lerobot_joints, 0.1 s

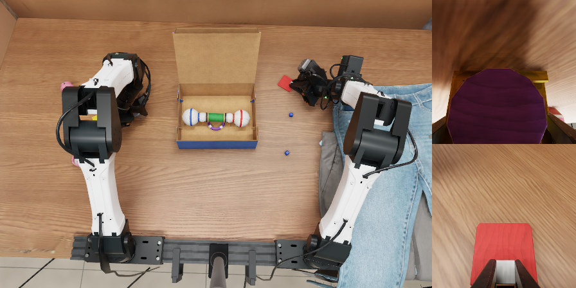R joints -11 136 87 -14 -50 -56, 516 -228 18, 45 68 -58, 84 -55 0, 13. L joints 1 135 97 -73 -35 56, 357 348 32, -30 57 -77, -89 -46 1, 54. Camera -8 6 910, 33 1 -94, 3 -100 0
{"right_j1.pos": -10.9, "right_j2.pos": 136.1, "right_j3.pos": 87.1, "right_j4.pos": -13.5, "right_j5.pos": -49.5, "right_j6.pos": -55.8, "right_grip.pos": 14, "left_j1.pos": 1.1, "left_j2.pos": 135.1, "left_j3.pos": 96.7, "left_j4.pos": -73.5, "left_j5.pos": -34.8, "left_j6.pos": 56.3, "left_grip.pos": 59}

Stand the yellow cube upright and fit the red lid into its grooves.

{"right_j1.pos": -10.9, "right_j2.pos": 136.1, "right_j3.pos": 87.1, "right_j4.pos": -13.5, "right_j5.pos": -49.5, "right_j6.pos": -55.8, "right_grip.pos": 6, "left_j1.pos": 0.2, "left_j2.pos": 127.8, "left_j3.pos": 95.1, "left_j4.pos": -76.8, "left_j5.pos": -31.8, "left_j6.pos": 53.6, "left_grip.pos": 51}
